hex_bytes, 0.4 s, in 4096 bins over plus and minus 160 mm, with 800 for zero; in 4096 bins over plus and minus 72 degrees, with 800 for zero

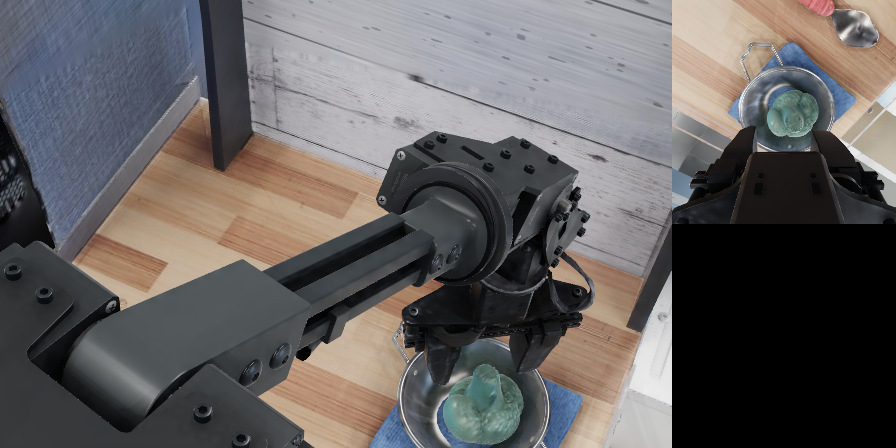R 85 529 295, -1 100 0, 99 1 15, 41. Camera 626, 0 81 59, 100 0 0

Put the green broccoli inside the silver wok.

80480480B8037FC8002EE
